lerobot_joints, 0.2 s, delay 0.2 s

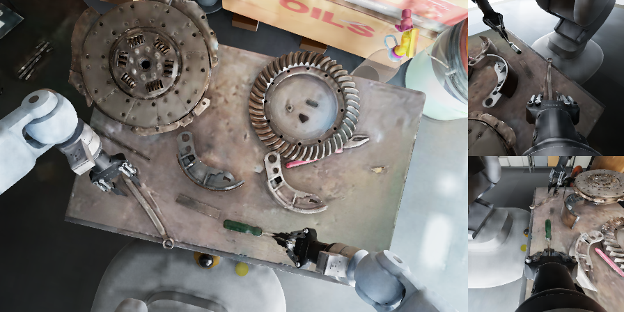R joints 4 18 -86 108 27 0 -24, 253 -163 30, 0 61 -79, 100 0 1, 6. L joints 25 -33 29 -90 -1 -21 79, 277 210 35, -38 -43 -82, -74 68 -1, 41. Camera 362 -36 995, 6 2 -100, 25 -97 -1
{"right_j1.pos": 4.3, "right_j2.pos": 17.7, "right_j3.pos": -85.8, "right_j4.pos": 108.2, "right_j5.pos": 27.4, "right_j6.pos": 0.0, "right_j7.pos": -24.5, "right_grip.pos": 6, "left_j1.pos": 25.5, "left_j2.pos": -33.1, "left_j3.pos": 28.7, "left_j4.pos": -89.7, "left_j5.pos": -1.0, "left_j6.pos": -21.5, "left_j7.pos": 79.1, "left_grip.pos": 40}

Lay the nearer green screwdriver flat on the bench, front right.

{"right_j1.pos": 2.9, "right_j2.pos": 19.6, "right_j3.pos": -86.3, "right_j4.pos": 105.8, "right_j5.pos": 27.2, "right_j6.pos": 1.2, "right_j7.pos": -23.1, "right_grip.pos": 19, "left_j1.pos": 23.9, "left_j2.pos": -33.1, "left_j3.pos": 35.1, "left_j4.pos": -89.7, "left_j5.pos": 0.2, "left_j6.pos": -20.6, "left_j7.pos": 73.7, "left_grip.pos": 0}
